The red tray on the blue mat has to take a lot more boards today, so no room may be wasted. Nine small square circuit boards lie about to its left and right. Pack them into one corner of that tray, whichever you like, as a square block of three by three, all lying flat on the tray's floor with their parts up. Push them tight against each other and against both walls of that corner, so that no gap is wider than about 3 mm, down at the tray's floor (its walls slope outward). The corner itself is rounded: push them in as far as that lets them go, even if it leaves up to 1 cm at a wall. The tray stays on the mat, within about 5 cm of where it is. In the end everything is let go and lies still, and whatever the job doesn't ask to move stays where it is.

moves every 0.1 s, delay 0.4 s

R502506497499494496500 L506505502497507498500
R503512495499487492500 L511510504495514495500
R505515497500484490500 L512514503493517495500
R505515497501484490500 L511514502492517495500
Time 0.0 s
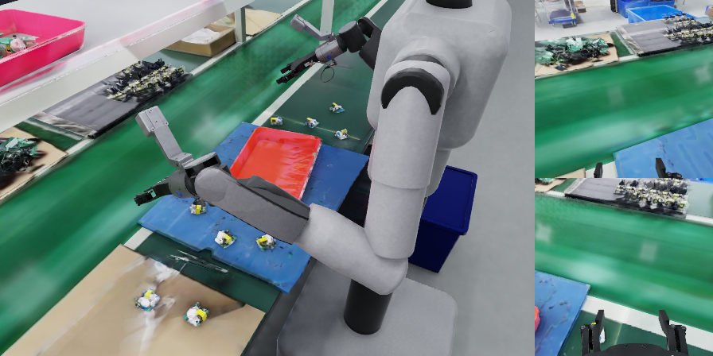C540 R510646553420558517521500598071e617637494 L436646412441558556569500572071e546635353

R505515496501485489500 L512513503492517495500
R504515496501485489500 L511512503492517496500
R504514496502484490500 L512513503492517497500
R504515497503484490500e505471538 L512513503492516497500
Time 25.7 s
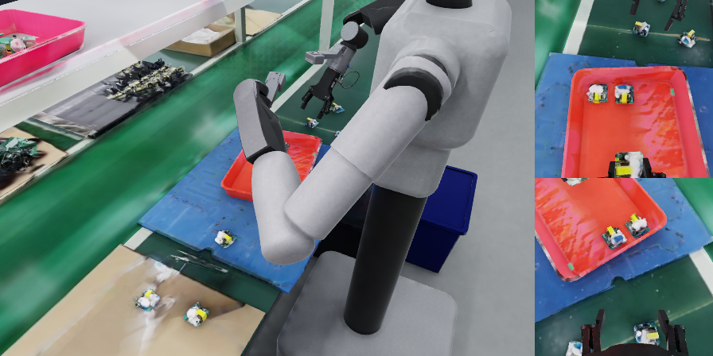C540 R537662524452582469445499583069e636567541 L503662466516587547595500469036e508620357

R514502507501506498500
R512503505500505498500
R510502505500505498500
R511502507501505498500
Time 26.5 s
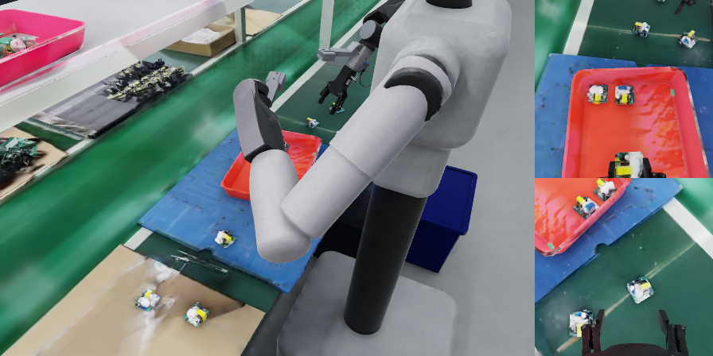C540 R548663533451585482464499593069e642556536 L503662466515587547595500469036e507619357

R506501503500503499500
R505501502500503499500
R503501501
R502501499
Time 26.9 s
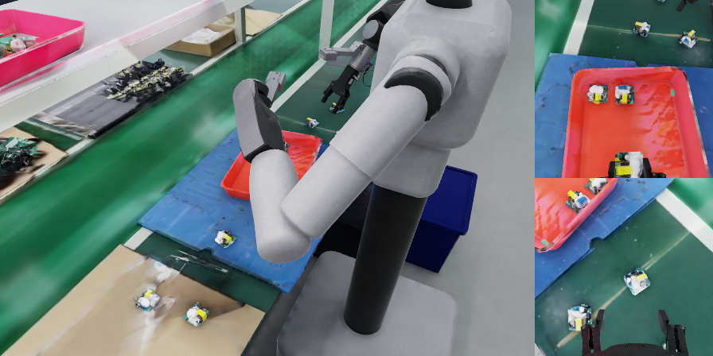C540 R550664535452586484468500595069e643555535 L503662466515587547595500469036e507619357

hold
hold
hold
hold
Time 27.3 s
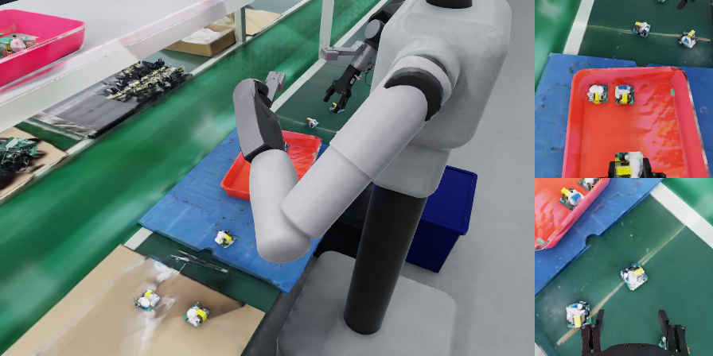C540 R552664536452587486471500596069e643555535 L503662466515587547595500469036e508620358

R494504498500492500491 L509501510501499500490
R488507498500484500491 L518501521503497499490
R484506500500484501494 L527501529504497498490
R485505501500486501500 L528501530504497498490
R488505500500488501500 L526501528503498498490
R486505500500488501500 L526502527503497498490
R486505500500487500500 L526501528503497499490
R486504500500489501500 L526501525503498499490
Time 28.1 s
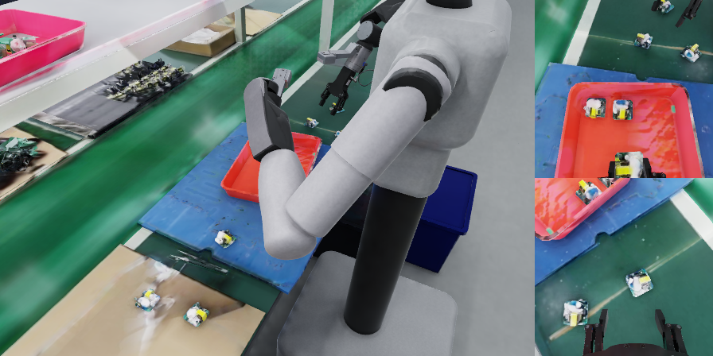C540 R548667535457587476451500587061e640561538 L510663476513585552597501474036e512625364

R485504500500487501500 L524502523502497498490e545523528
R484506500500483501500 L524504523501497497490e541517526
R479510498500484501500 L519514516498498497490
R480514495500487501500 L510523507495499499490
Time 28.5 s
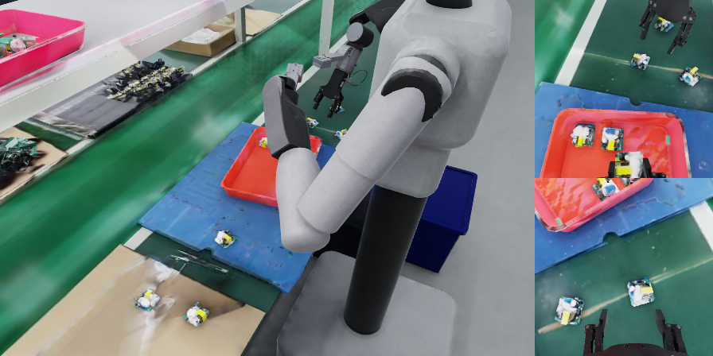C540 R545669535461587469438500579061e636568541 L517663485511583555597502478036e519631372

R484514492499493501500 L505524501494500500490
R489514493 L503520501494500501490
R495510496500500500491 L495511503497500501490
R499505497500500500491 L491503505
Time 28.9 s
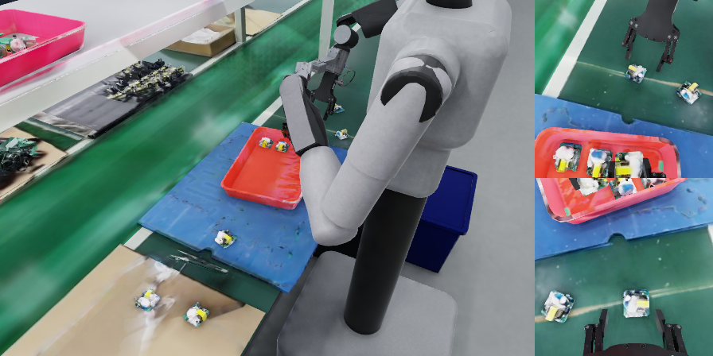C540 R539674534470587461421500562061e629577543 L523668492510584553598500481036e533637382

R500502500500500500486 L488499504
R500501500500499500491 L489498505e488496504
R500500500500500500476 L496499503500507499490e480493501
R500500499500500500480 L499502499500514500490
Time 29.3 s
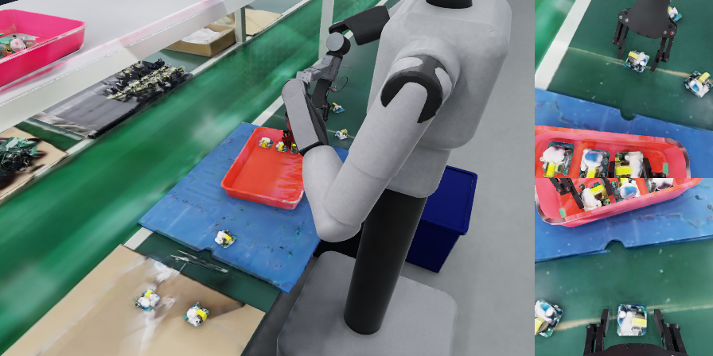C540 R536677532469587460420500561056e625582544 L523674492509587549598500481036e533637384

R500500499500500500487 L499502499500510501507
R500500500500500500490 L498502499
R500495500500500500490 L500500500500500500514
R499490499499500500490 L500500500500500500505e493497499
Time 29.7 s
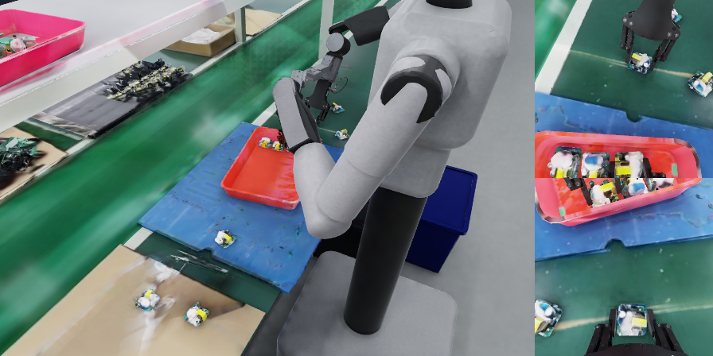C540 R536678532469586460420500560036e625582544 L521674493515586548596499471036e529636385

R498482498 L500489498e486494498
R496476499499499501490 L497478495
R494472497499498502490 L496470493501500501528
R492471495499499503490 L494470489501499501528
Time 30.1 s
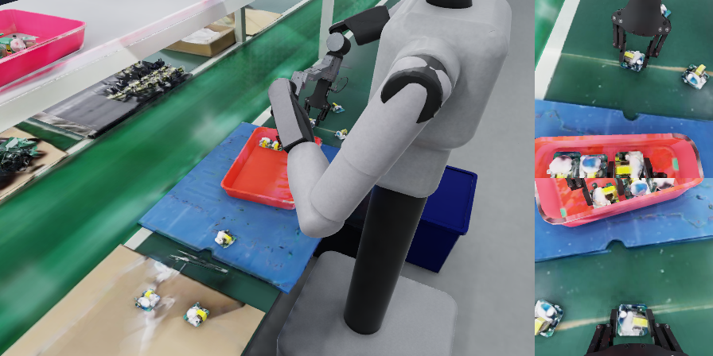C540 R536676531470586459420500560036e626581544 L521674493516586548595499469045e525634384

R489477490498498502490 L489480479502495500519
R488483487498497502490 L485489472503492499500
R489490490499497502490 L491499478502494499500
R489495489499497501490 L490500478502494499500
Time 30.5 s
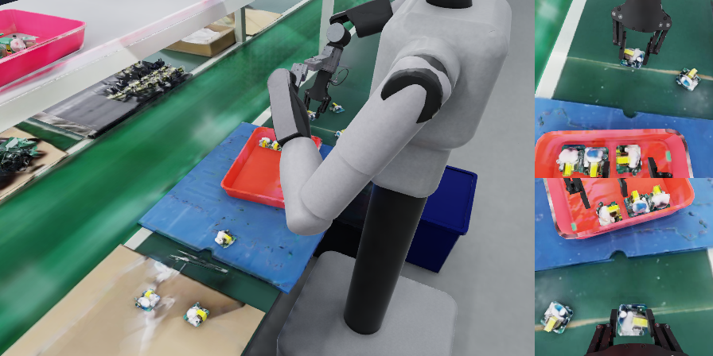C540 R535668530469585458419500559036e627579544 L519666491515587547595500470059e521632382

R487498486499497501490 L487500472503493499500
R484497482499496501490 L483501466503491499500e512499462
R489497488 L491501478501494499500e504497474
R487497487500497501490 L488502477501494500500
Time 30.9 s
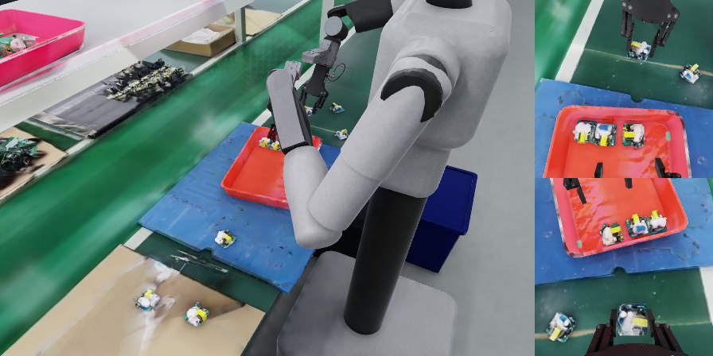C540 R532663526469584455417500557036e626579544 L514662482512585551598500478069e524634374

R485498484501496500490 L486500472503493500500
R482498478500495500490 L483501465503491500500
R487498485500497501490e489513499 L491501477501494500500
R488499486501497500490e489513499 L491501477501494499500
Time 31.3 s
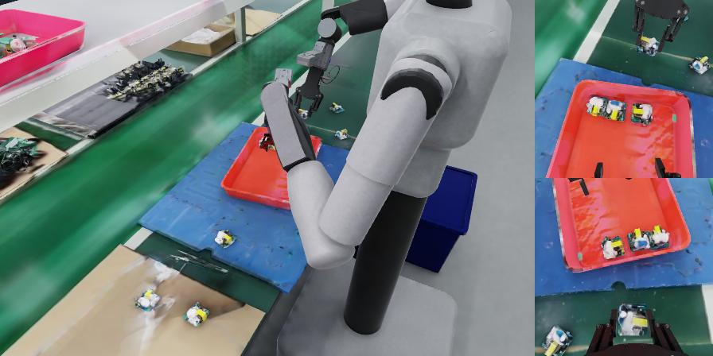C540 R527663521471583453415500553036e622583545 L509662472507583555599500487069e528634363

R487499483502496499490 L487500472503492500500
R483498478502495499490 L482501465503491500500
R488498485501497500490 L491502477501494499500e515494481
R490498488501497500490 L489502477501493500500e517494483
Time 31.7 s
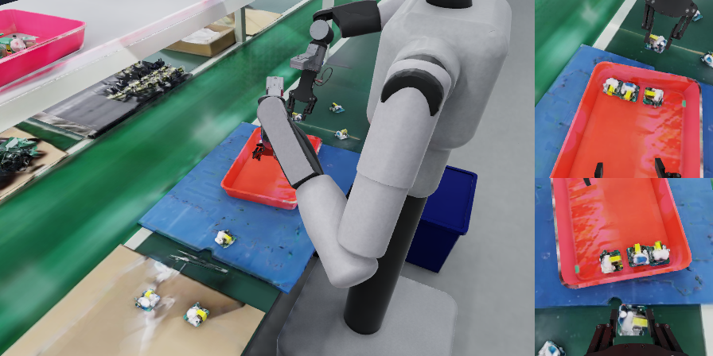C540 R522662515473584453413500549036e617587545 L504662462502581558600500497069e536634354

R491499489502497499490 L487501471503492501500
R488498485501497500490 L485502464503490500500
R492499490 L492502476501494499500
R497499496 L493502476502493500500
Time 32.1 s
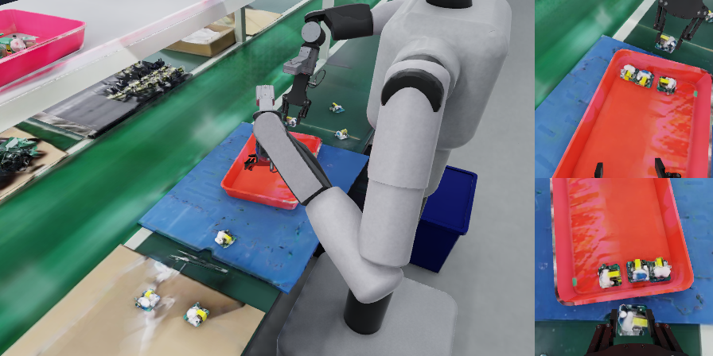C540 R517663509477586454411500545036e611591544 L498662451495579561600500508069e546632346

Re497494502 L491501470504490501500
Re496493503 L489503463504488500500
R499499501 L494503476502492500500
R498499501 L495503475502491500500
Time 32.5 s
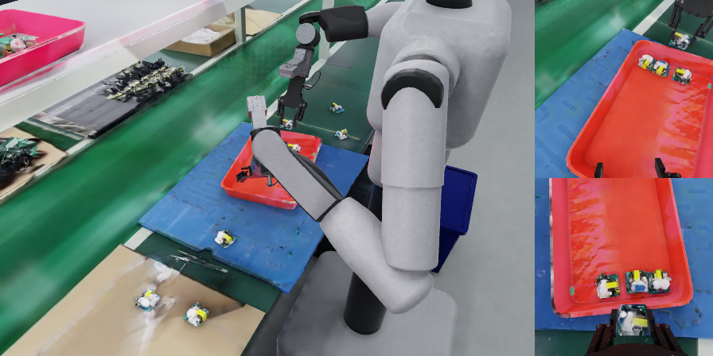C540 R515662505478586454409500543036e608592544 L493662440488577563598500518069e556629341

L494502470503489501500
L493504464503487501500
L496504464504487501500
L497504462504486501500
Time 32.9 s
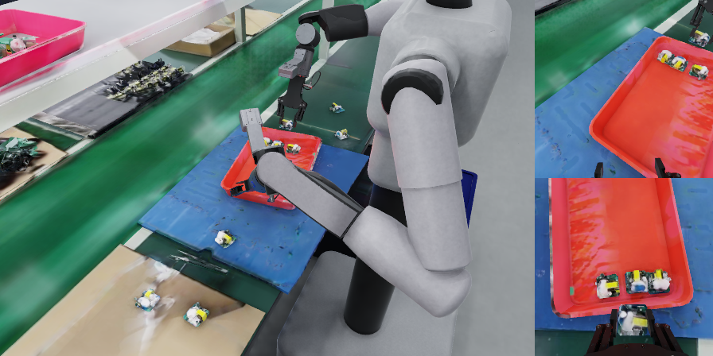C540 R514662505478586454410500543036e607591545 L489662429479573565595500531069e569626340

Re497494502 L498505467503487501500
Re498493502 L498504469503487502500
R500499502 L498504470503488502500
L499505471502489501500
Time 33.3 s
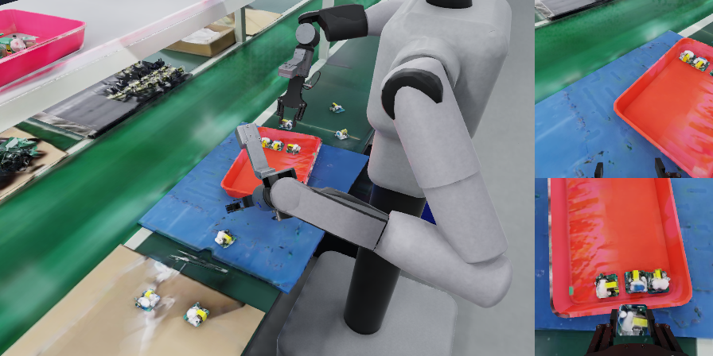C540 R514662505478586455410500543036e607591545 L486663417467569564589500545069e582623342

L500504479501492500500
L500503484501494500500e510489496
L499502485502495501500e507488492
L501504485500496501500
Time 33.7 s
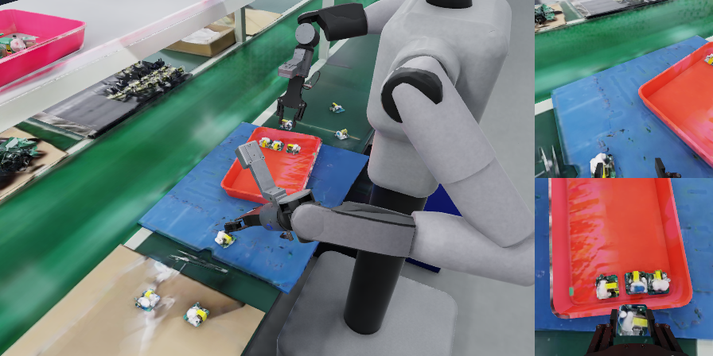C540 R514662505478586454409500542036e607589545 L484664404453565560579500561069e594618346

L501503487500496500500
L501502491501496500500
L500502492501497501500e503491492
L500502492500497501500e502489488
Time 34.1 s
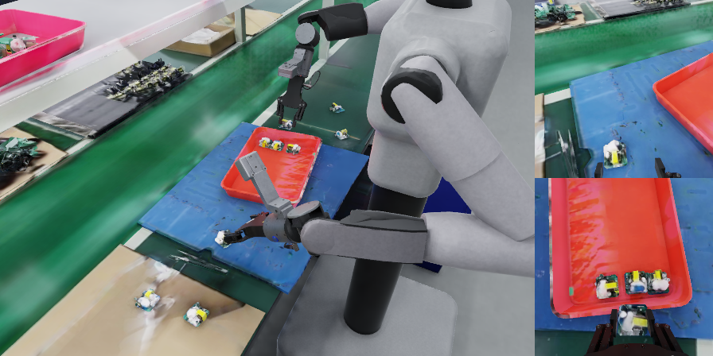C540 R514662505478586454409500542036e607589545 L484665399448563558574500567069e598615347

Re498494502 L502503492499498500500
Re497494502 L502502493500498500500
L501501495
L501501497e500496495
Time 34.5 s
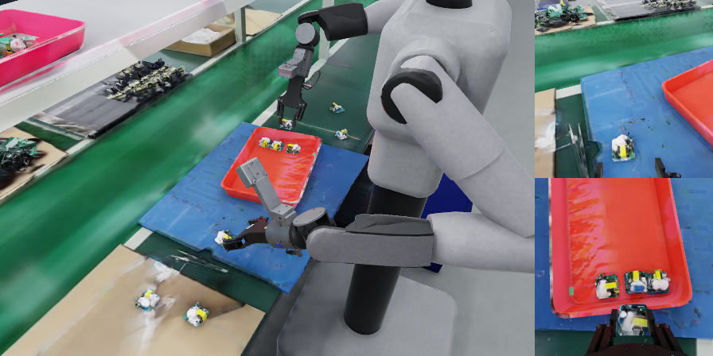C540 R514662505478586454409500542036e607589546 L483665395444562556571500570069e600613346

Le499496495
hold
hold
hold
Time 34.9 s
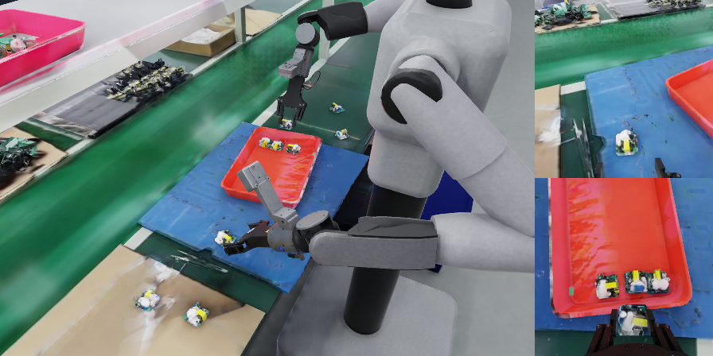C540 R514662505478586455410500543036e606588546 L483665394443562555570500572069e601611345

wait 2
R492501491500498499490 L494504506497500496491
R485502481500497499490 L487509512493500492491
R478501471500495500490 L482506518492501493494
R477502470500495501490 L481505519492501493500
R481501475500496500490 L485503515494501495500
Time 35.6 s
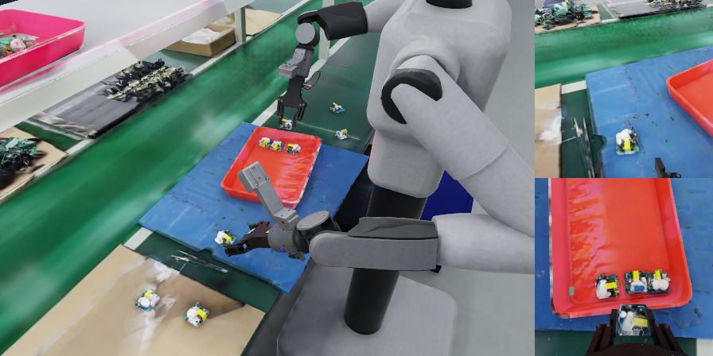C540 R514662505479586454409500542036e605588546 L484666394444563554569500572068e599611343

R481502476500496500490 L485505513494501494500
R478502473500495500490 L487512511491500491500
R486501480500496500490 L489505508494500495500
R490503487 L491503508496501497500
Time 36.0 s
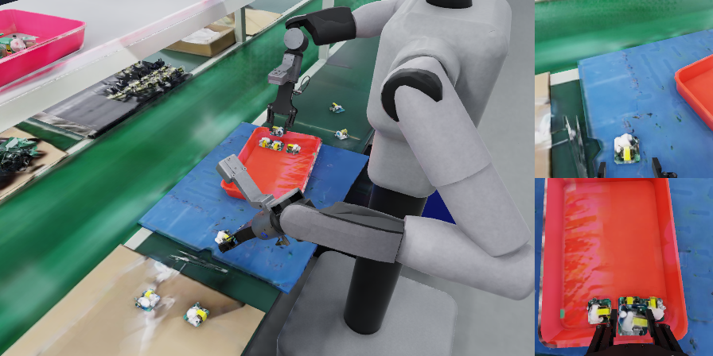C540 R505663494482586453407500537036e594592544 L478670400454576546570500572061e584621341

R491508490500498500490 L493508505494500494500
R494517492 L494505504496500497491
R498524499 L495500503499500500491
R502524503 L499500500500500500486
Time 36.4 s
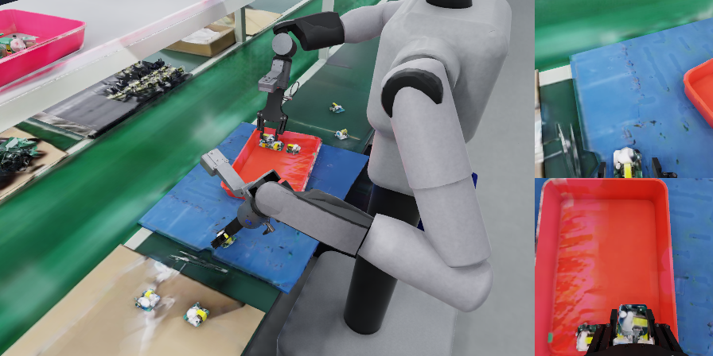C540 R499664487483587453405500533036e586595541 L475674402462584538569499572061e572626341

R502519502 L499500500500500500491
R502511504 L499500500500500500476
R503506508 L499500500500500500480
R503503507 L499500500500500500487
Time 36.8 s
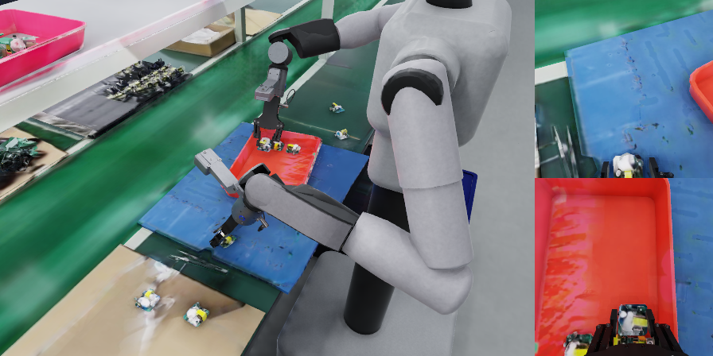C540 R498671485484586452405499531036e584597540 L474676404464587535570500572050e567628341

R502503505e500495502 L499499500500500500490
R501502501500500499507e498495502 L500491503504501505490
R500501502 L501482505509502509490
R500500501501500500514 L505477507512503511490
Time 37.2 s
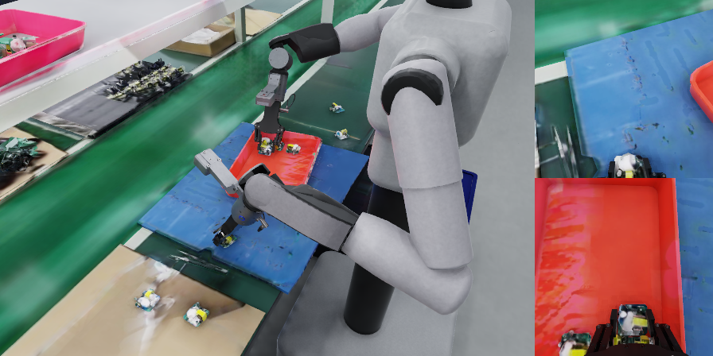C540 R498674488484586452405499531036e584597539 L474676404465587535570500572037e568628341

R500500500501500500505 L506475507513504512490
R500490502 L511479516510508508490
R501480504 L515484523506512504490
R500482504 L510489520503510502490
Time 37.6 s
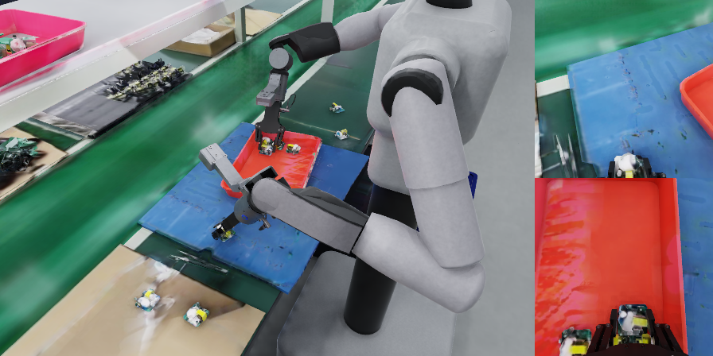C540 R499674488485586452405500531039e584596540 L473669406456578545572500569037e573626340

R502481507499501501528 L510495522499511500490
R507477509499502500528 L513498529496515498490
R505481509500502500519 L509497524496512499490
R513489513499505501500 L508497524496512499490
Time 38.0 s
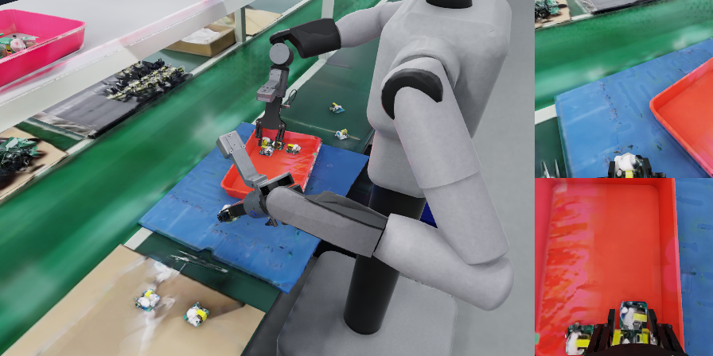C540 R499670489485587453405500531042e585594541 L477663413457569558580499560037e578623339

R523495518498509501500 L513499530495515498490
R520499518499508500500 L508498523496511499490
R522501516498507500500 L506498519497509500490
R525500518497509501500 L508499521496511499490
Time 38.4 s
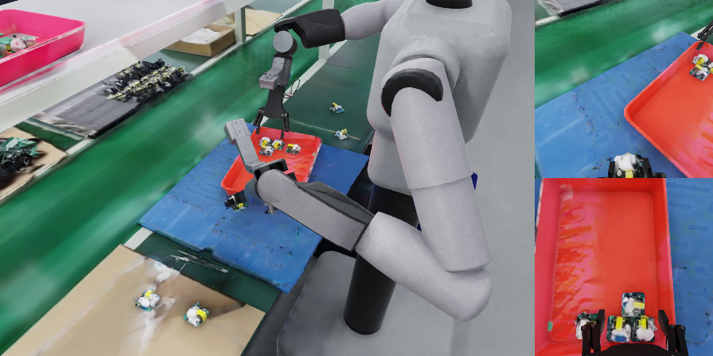C540 R502662492482586452406500534069e591591543 L483662423470573561590499544037e567623335

R531502525498511501500 L510499524496512499490
R521501516499507501500 L504498516498508501490
R522501515499507500500 L505499516498508500490
R526500517498509501500 L508500520497510500490
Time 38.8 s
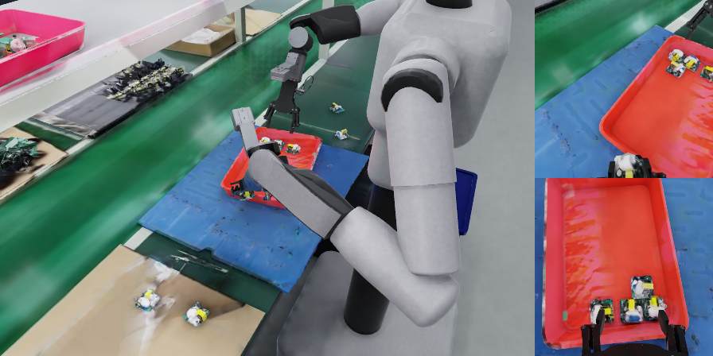C540 R509662498476584451410500544069e602589545 L487662431481577561595499531037e556624334

R533502523498511500500 L509498525496512500490
R524502515499508500500 L505498517497508500490
R524502513500508500500 L504498517498508501490
R529501512500509500500 L508500521497511501490
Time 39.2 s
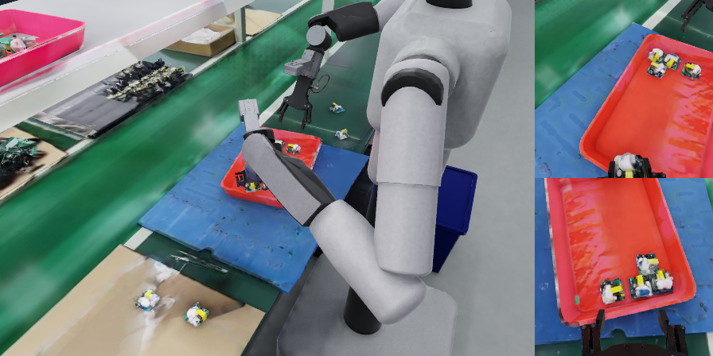C540 R520662506468582453417499556069e617583546 L491662440491580560599499516037e543625335

R537504517500510499500 L509499525497512501490
R526503510500507499500 L504498516498508501490
R528504508501507498500 L505498517498508501490
R532502507501508498500 L508499521498510501490
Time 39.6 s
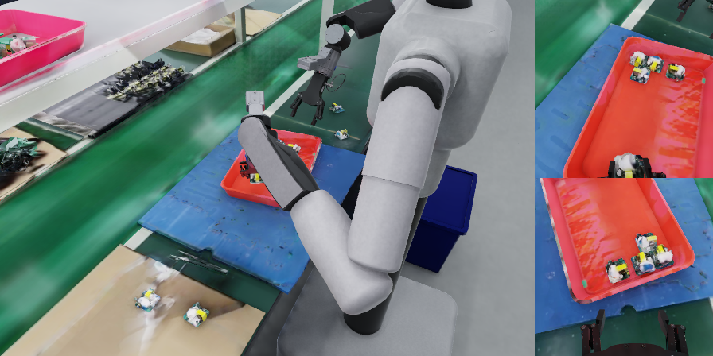C540 R530662512461581457425499566069e628575544 L495663447500582557600499502036e532625339

R540504509501510497500 L510498526498512501490
R527503506501507498500 L505497518499508500490
R528503503501507497500 L505497518499508501490
R531502502501508497500 L507499520498509501490
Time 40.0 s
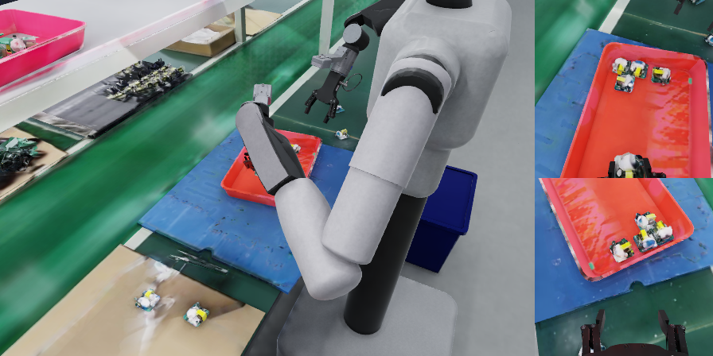C540 R541662516457582462433499574069e638566540 L498663455506584553599500489036e523624345

R534503502502508496500 L508498521498510501490
R528503502501506497500 L505498518498508501490
R522502500501505498500e503481492 L502498510499504501490
R519502501501504498500e501483494 L500498505e491493501
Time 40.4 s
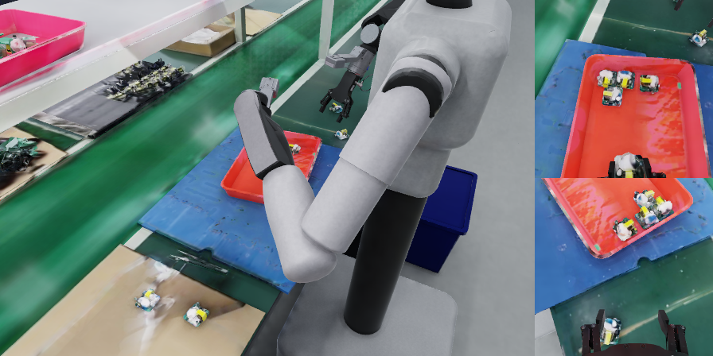C540 R552663518455583468442499581069e644557535 L501663462513586550597499476036e515623352

R517502500500503497500 Le492492497
R512501501500503498500 L498500499
R510501500
R509501500500501499500
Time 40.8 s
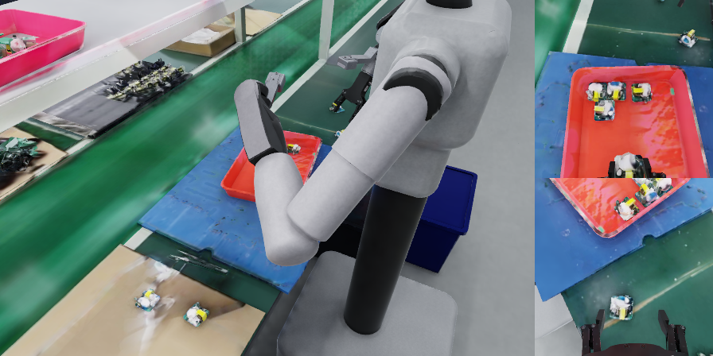C540 R560664519455585473448499585069e647550531 L503662466516587547595499469036e510622357

R508502501501502499500
R507501500
R508501499500501499500
R506501500
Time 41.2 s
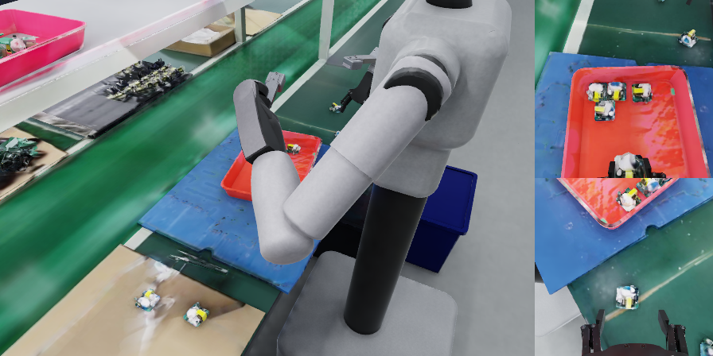C540 R565664519455586475451500587069e648546529 L503662466516587547595500469036e508620357

R503501500 Le496496498
Le496496498
hold
hold
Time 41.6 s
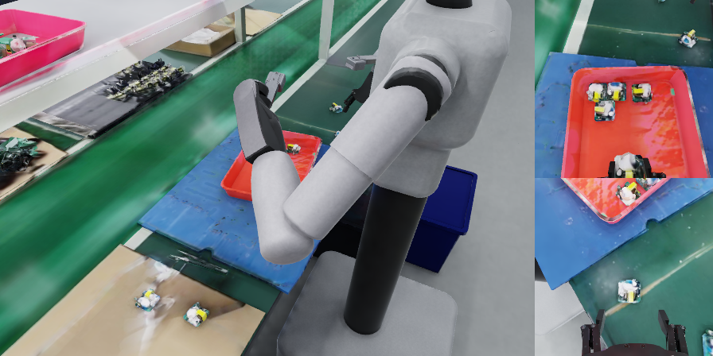C540 R568664519456586476453500588069e649545528 L503662466515587547595500469037e508620357

hold
hold
R493510497500500500491 L505500512501498500490
R485519494500499500491 L511501524502496500490
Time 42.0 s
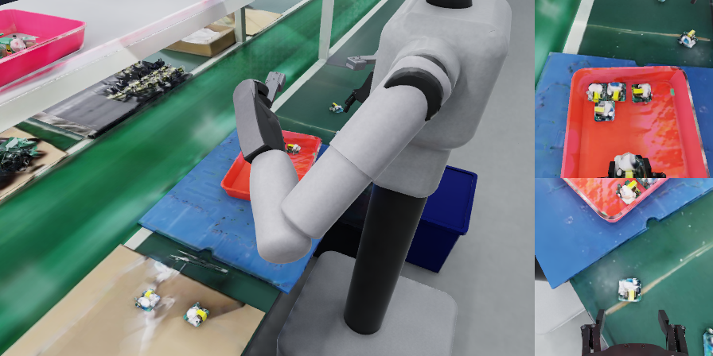C540 R568664519456586476453500588069e648547529 L503662466516587547595500469037e508620358

R481524490499498500494 L518502533502495499490
R482524490 L520504534502495498490
R487517493 L516502526502497498490
R491514494 L514505521501497499490
R492514496 L511507521500496500490
R495510496500500500491 L513516515499497498490e538524524
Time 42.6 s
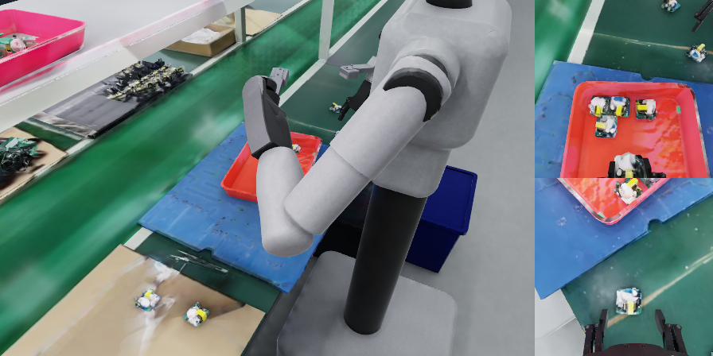C540 R562672517456586476452500588061e645553534 L507663477512586550597501477037e511625365

R498505498500500500491 L511523509498498497490e527515514
R500502500500500499486 L505525502
R501501500500500499491 L503520501498500499490
R500500500500500500476 L497511504
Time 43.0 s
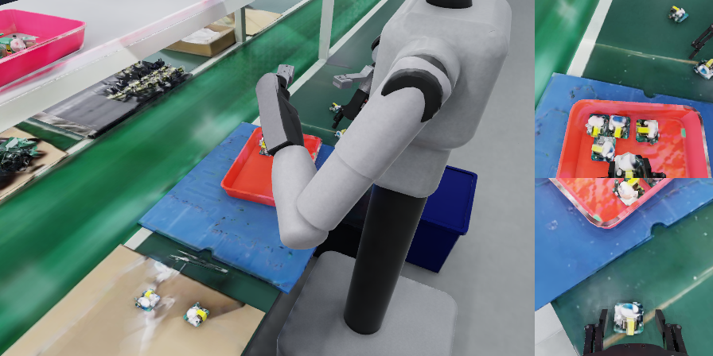C540 R558677515456586476452500588058e642559537 L510666484509585551598501480037e519631374

R499500500500500501480 L492504507
R499500500500500500487 L490500508
R500500500500500500490 L491499507
R499495500500500500490 L498500505501507500490
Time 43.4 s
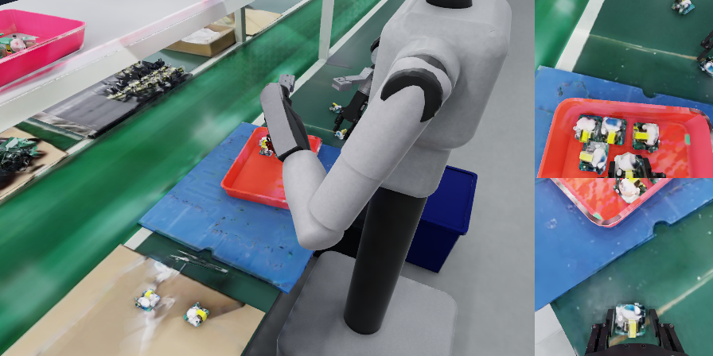C540 R559678515456587476452500588039e641560538 L511674485510587549598500481037e524634377

R498491500500499501490 L503501504501514500490
R495483501 L501503500499509500507
R493478501499499502490 L498502500
R490474501499498503490 L500501500500500500514
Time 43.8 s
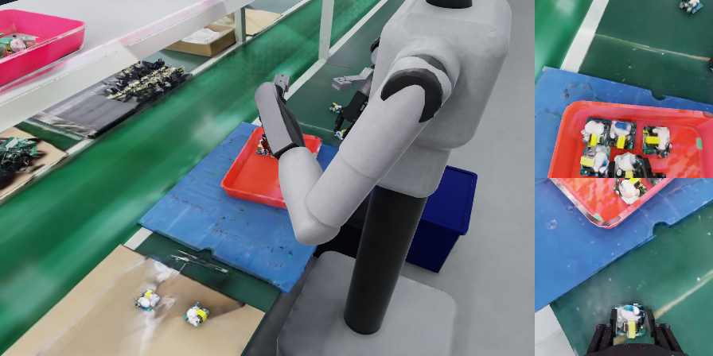C540 R559678515456587476452500588036e641560537 L508674488511587549598500479037e522633379

R489473501499497503490 L501501500500501500505e493496497
R483477500499495503490 L500489498e487492496
R479482500499494503490 L497479495
R474488500499493503490 L496471492501499500528
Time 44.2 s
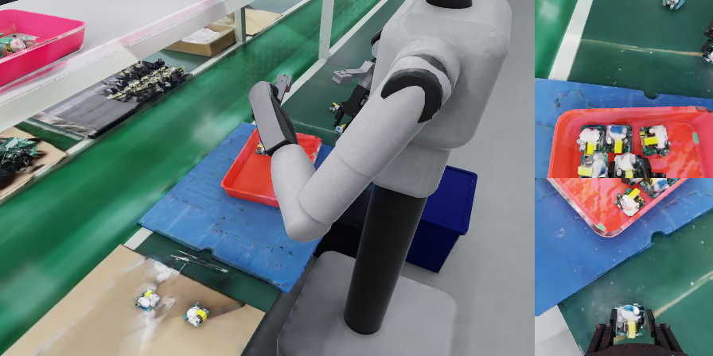C540 R557670514455585473450501586036e643557536 L509674488515587548595500470039e518631379

R472492500500492502490 L495470488501498500528
R472495499500492502490 L489480477501496500519e490491476
R474497498499493502490 L486490470502494500500e498494466
R482498499499495502490 L488499475501495501500
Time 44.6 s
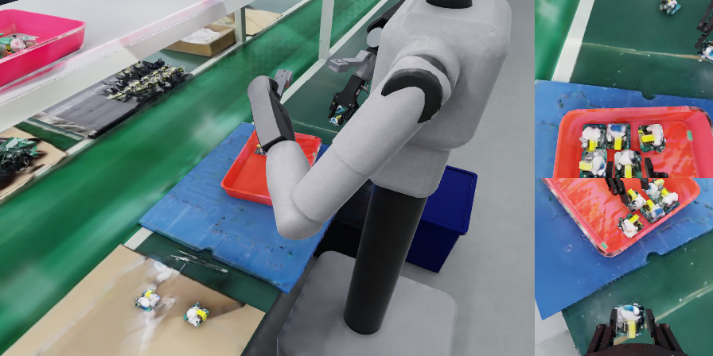C540 R551663514455583468443501582036e643558536 L509667486516587547595499469051e514629376

R482498499500495502490 L491501475501495500500
R480499498500494501490 L490501470501494499500
R476498497500493501490 L486502464501492499500
R483498498500495501490 L492502477501495499500
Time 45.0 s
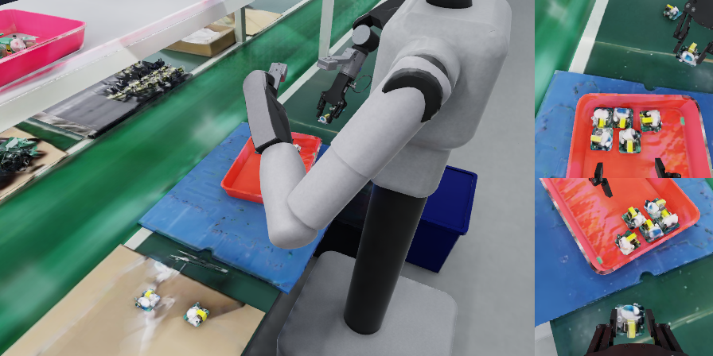C540 R542662513457582463435501576036e638565540 L504662477512586550597500476069e513626367

R483497497500495501490 L492502477501495500500
R482498497501493500490 L489500471502494500500
R477497496501492500490 L486501464501493499500
R483497497500495501490 L491502475501495499500
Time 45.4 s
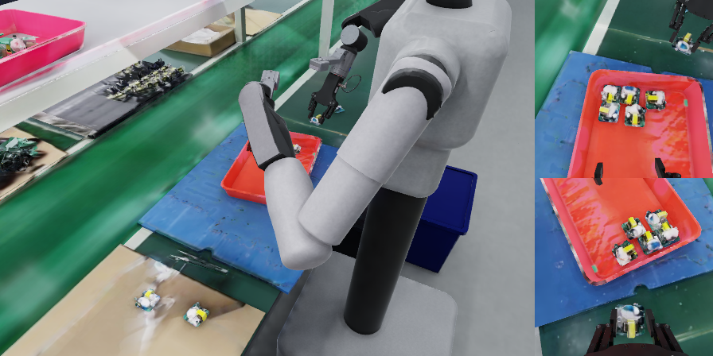C540 R535663512460582459429500571036e633572542 L500662466509585552599500484069e517626356

R483497496500495501490 L491502476501495500500
R484499496501493499490 L490501470501493500500
R480497494501492500490 L486502464501492500500
R485497496501495501490 L492502476501495499500
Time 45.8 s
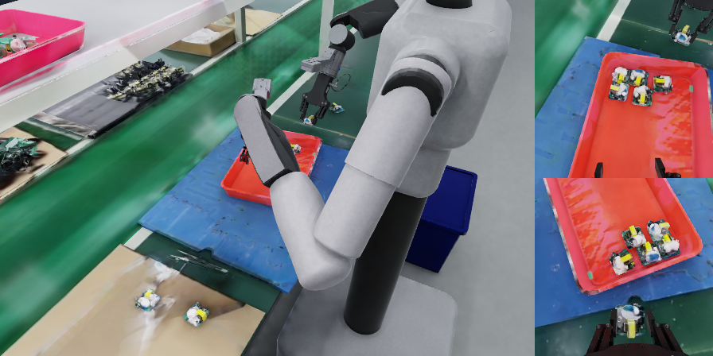C540 R529662511464583457423500564036e627577544 L495662455504584555600500492069e524625347

R486497496501496500490 L491502475501495499500
R485498495502494499490 L489501470502494500500
R481498493502492500490e478518500 L486502463501492500500
R487498495501495500490e485513499 L492503475500495499500
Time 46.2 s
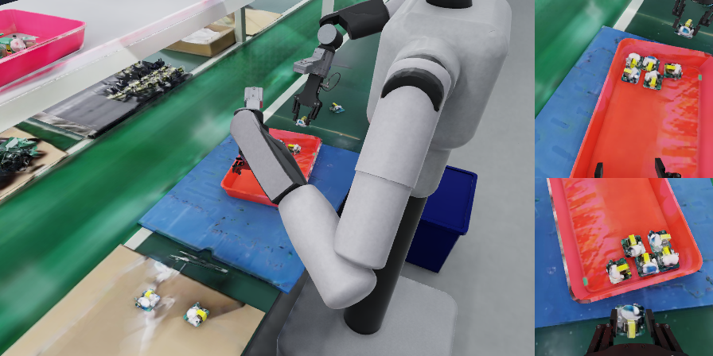C540 R524663509469584455417500556036e620582545 L491662445500583556600500500069e531623338

R488498494500496500490 L492502475500495500500
R488499495502494499490 L490501470501493500500
R484498493502493499490 L487502463501492500500
R488498495501496500490 L492502475501495500500
